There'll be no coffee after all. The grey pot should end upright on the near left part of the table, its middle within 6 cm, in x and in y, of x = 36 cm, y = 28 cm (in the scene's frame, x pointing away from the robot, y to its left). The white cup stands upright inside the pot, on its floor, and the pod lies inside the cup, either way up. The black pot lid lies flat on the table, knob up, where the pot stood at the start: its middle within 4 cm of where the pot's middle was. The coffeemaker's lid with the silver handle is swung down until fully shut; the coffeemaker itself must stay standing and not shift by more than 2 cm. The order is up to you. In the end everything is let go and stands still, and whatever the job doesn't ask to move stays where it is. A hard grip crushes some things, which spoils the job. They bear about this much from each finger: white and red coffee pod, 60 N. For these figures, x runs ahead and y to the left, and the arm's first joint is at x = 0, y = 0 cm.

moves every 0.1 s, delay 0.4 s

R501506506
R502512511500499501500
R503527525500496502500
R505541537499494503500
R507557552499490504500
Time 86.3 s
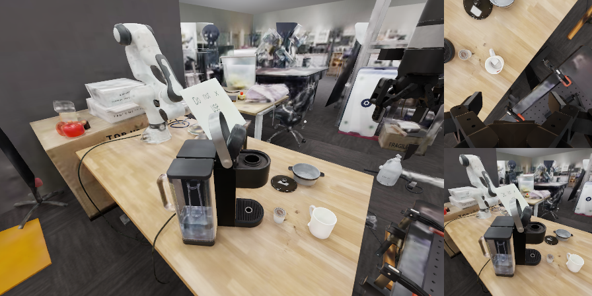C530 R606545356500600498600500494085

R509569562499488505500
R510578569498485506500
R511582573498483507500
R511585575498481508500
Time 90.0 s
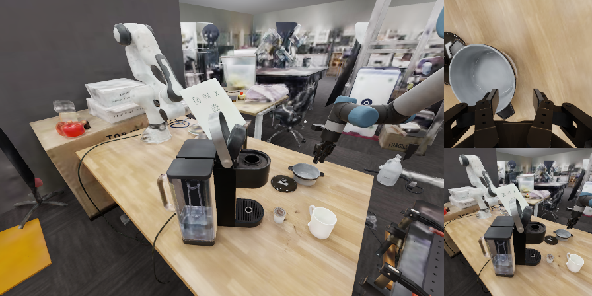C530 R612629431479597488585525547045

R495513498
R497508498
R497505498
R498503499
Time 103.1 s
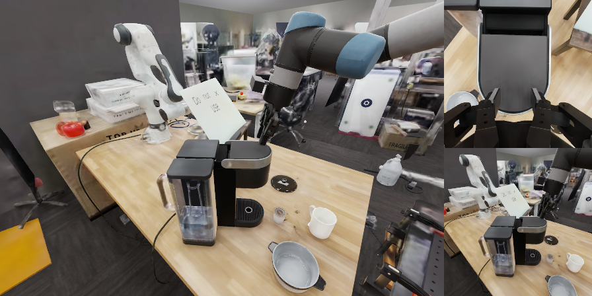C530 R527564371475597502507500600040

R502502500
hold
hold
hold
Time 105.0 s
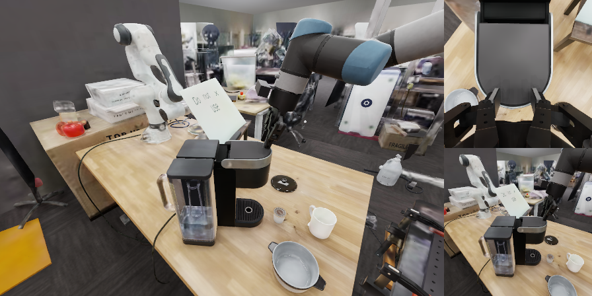C530 R531564371475597502509500600040

R560586547495528490500
R557592554495530489500
R554595559495531488500
R551596562495532488500
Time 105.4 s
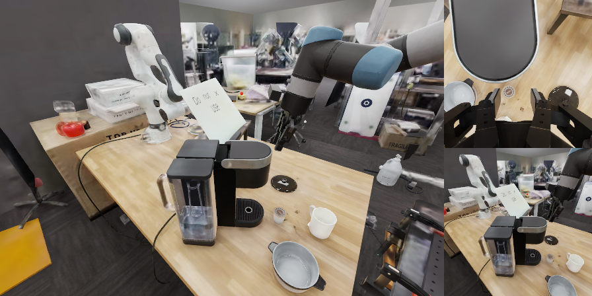C530 R544573376479598503522501598040

R548593561495529489500
R545590560495527490500
R539580554496522492500
R533570549497518494500
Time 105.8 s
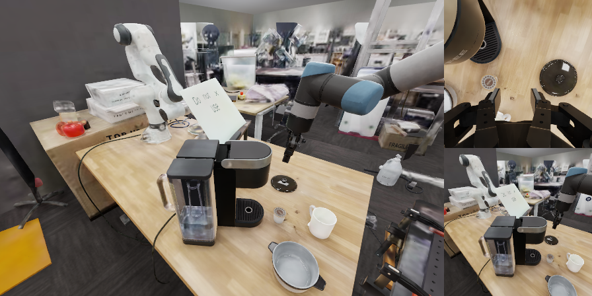C530 R557595390489599503546502589040

R526556539498513495500
R520544531499509497500
R514530520499506498500
R509519512499503499500
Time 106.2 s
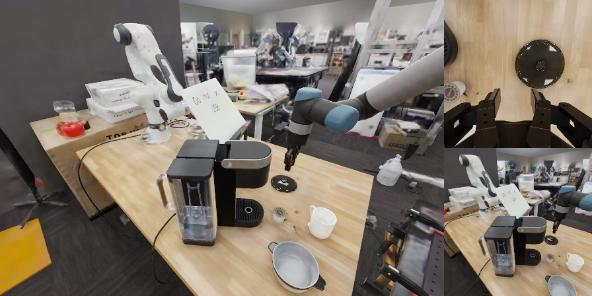C530 R567615404497600501564501577040

R505511507
R503507503
R501504502
R501503501
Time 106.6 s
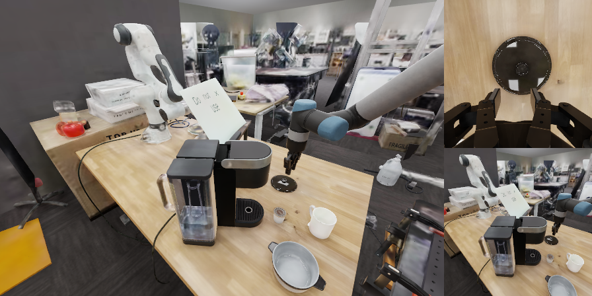C530 R572624410499600500569500572040

R500503501
R500502500
hold
hold
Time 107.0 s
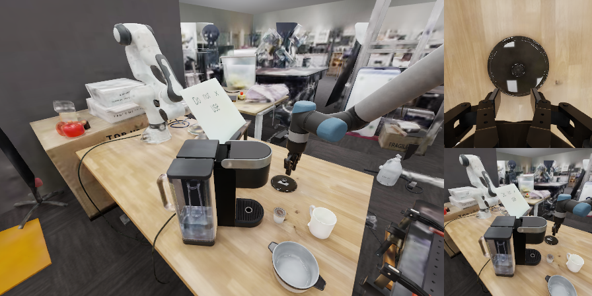C530 R572625411500600500570501572040

hold
hold
hold
R497504504
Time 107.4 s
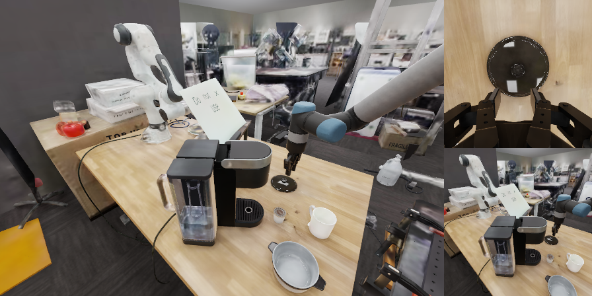C530 R572626411500600499570501572040

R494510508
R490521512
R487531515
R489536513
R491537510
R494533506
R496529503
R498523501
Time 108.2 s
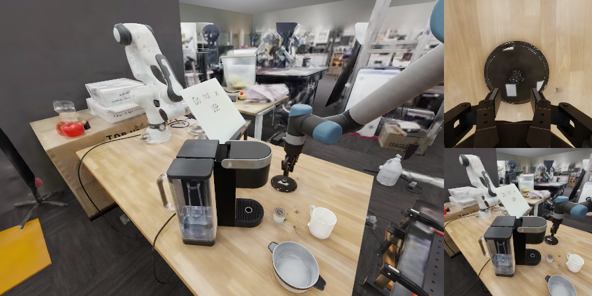C530 R570631414500600500570501572040

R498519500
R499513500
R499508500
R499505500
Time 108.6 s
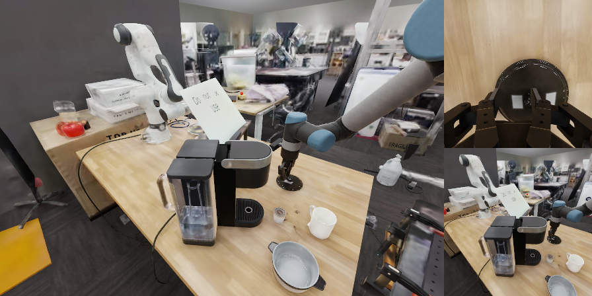C530 R569639416500600500570501572040

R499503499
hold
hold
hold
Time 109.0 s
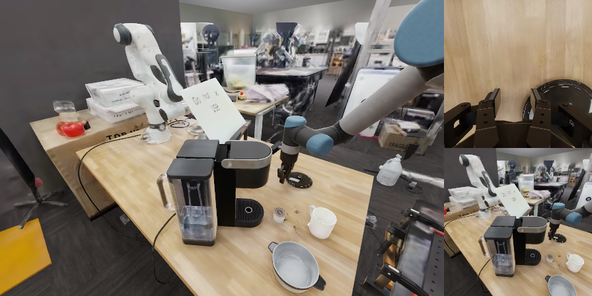C530 R569642416500600500570501572040

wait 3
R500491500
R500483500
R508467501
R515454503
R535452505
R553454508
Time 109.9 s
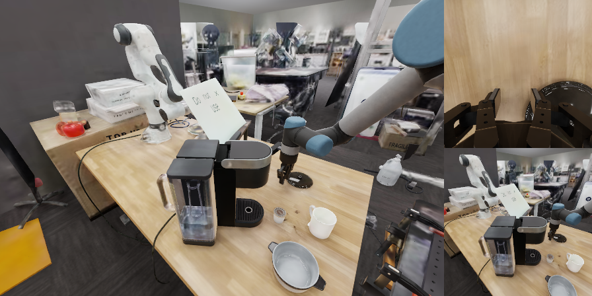C530 R569642416500600499570501572040

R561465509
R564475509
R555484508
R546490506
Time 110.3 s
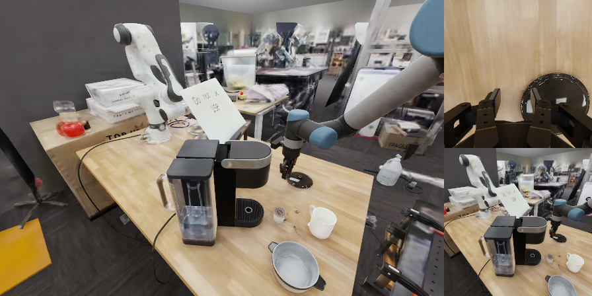C530 R573632416500600499569501572040

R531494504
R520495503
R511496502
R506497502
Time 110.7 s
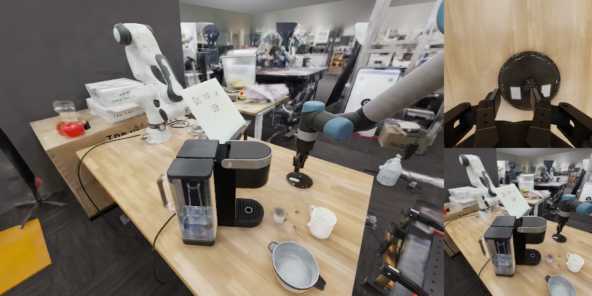C530 R588627418500600499569501572040

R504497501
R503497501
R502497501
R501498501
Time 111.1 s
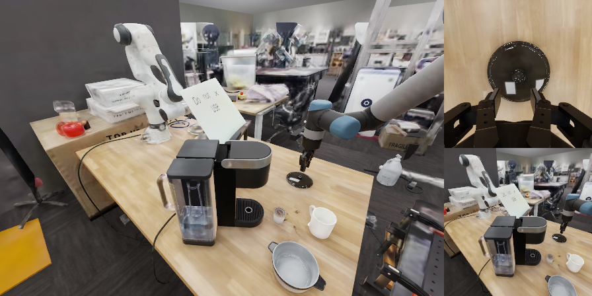C530 R592627419500600499569501572040

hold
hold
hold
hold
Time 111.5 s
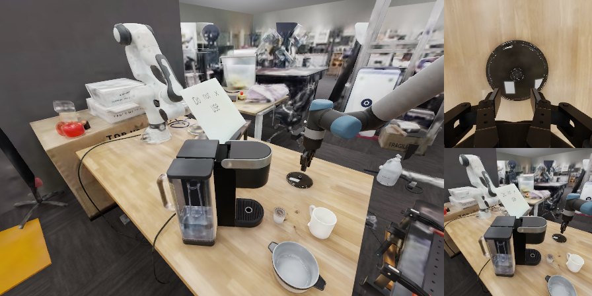C530 R593626419500600499569501572040

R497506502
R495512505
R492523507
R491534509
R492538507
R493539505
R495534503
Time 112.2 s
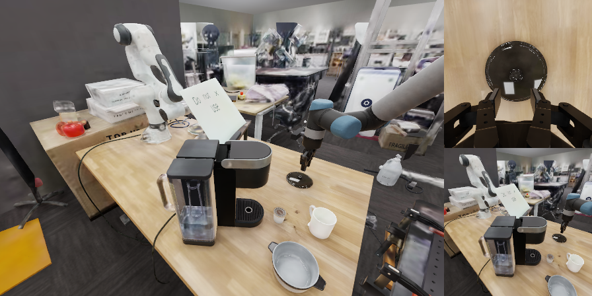C530 R592627420500600500570500572040

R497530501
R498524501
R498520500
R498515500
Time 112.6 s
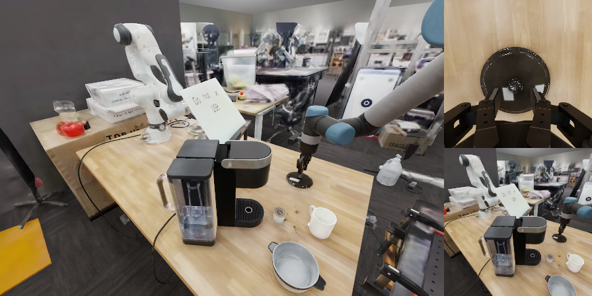C530 R591635422500600500570500572040

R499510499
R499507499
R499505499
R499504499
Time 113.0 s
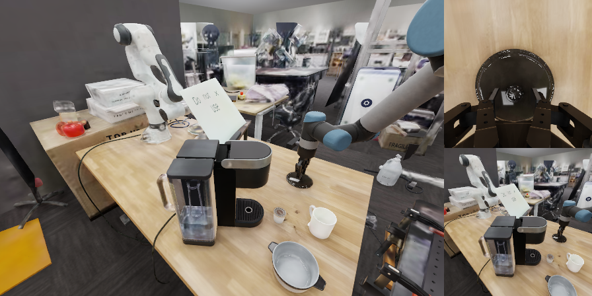C530 R590640422500600500570500572040

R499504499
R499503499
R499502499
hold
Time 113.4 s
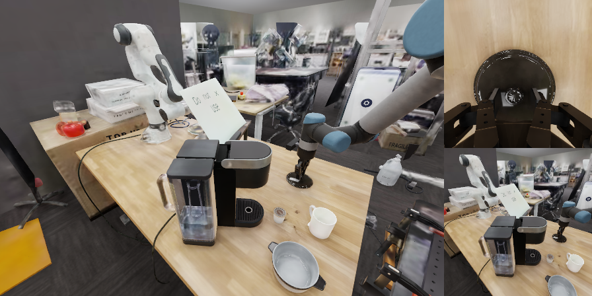C530 R590641422500600500570500572040

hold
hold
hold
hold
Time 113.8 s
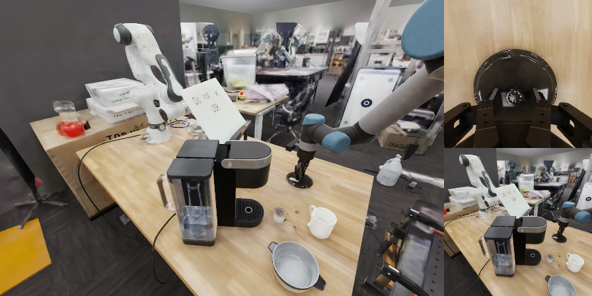C530 R590642422500600499570501572040

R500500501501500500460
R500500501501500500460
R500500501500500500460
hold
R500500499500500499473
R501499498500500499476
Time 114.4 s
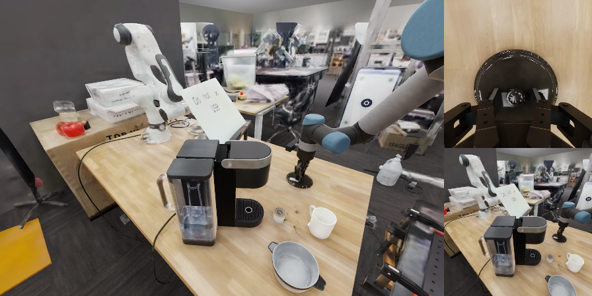C530 R590642422500600500569500572040

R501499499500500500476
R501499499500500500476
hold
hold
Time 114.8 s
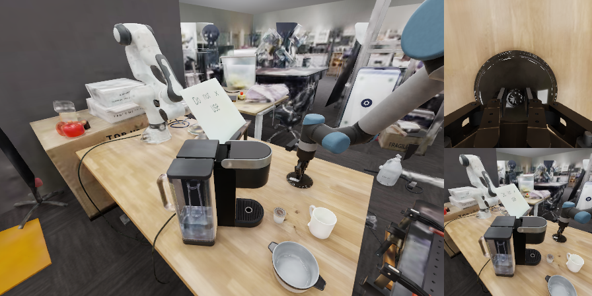C530 R590642422500600500570500572024

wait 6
R500490500
R500481500
R503467501
R506456502
R514465504
R521477505
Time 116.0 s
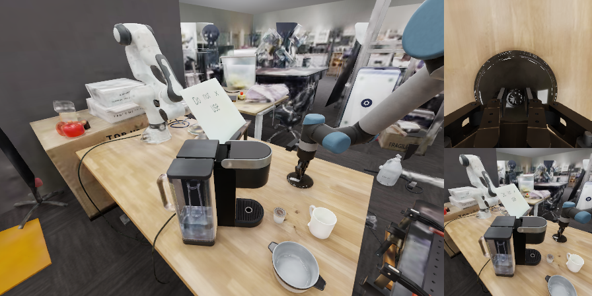C530 R590641422500600500569500572024

R520500505
R517518504
R511527503
R507530501
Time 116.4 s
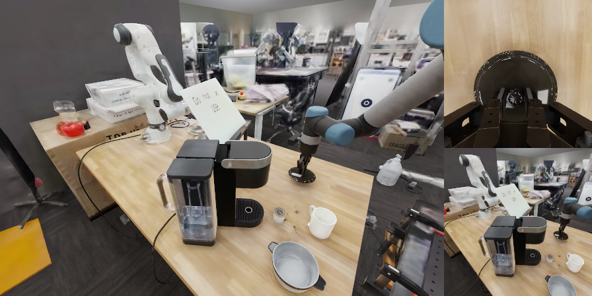C530 R592632422500600500569500572024

R504528500
R502524500
R501518500
R500513500
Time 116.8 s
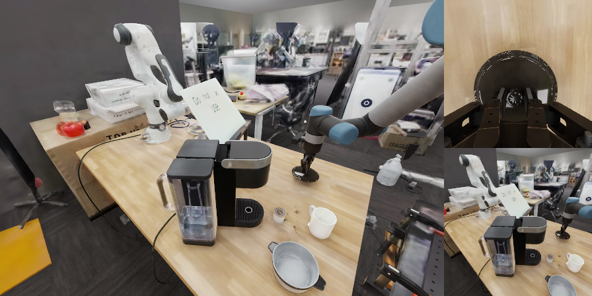C530 R596635423500600500570500572024

R500508500
R500506500
R500504500
hold
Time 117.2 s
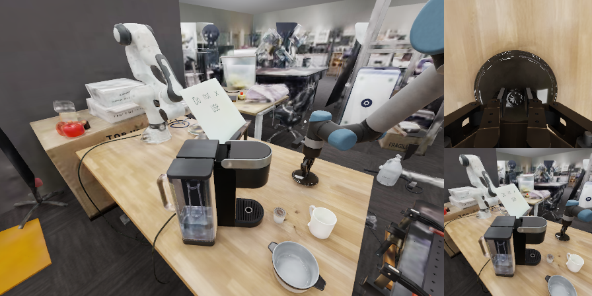C530 R597640423500600500570500572024

hold
hold
hold
hold
